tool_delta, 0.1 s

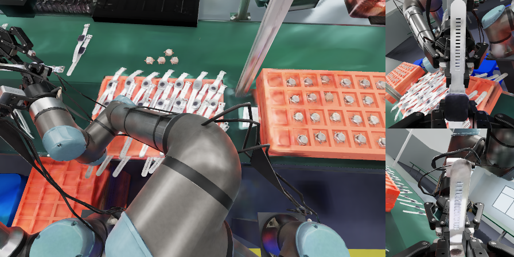R -473 451 375, -62 10 78, 64 -51 57, 20. L -485 477 412, 76 45 -46, -65 51 -57, 35. Camera 737, 0 92 39, 100 1 0

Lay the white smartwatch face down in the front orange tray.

R500500500500500500487 L500500500500500500480
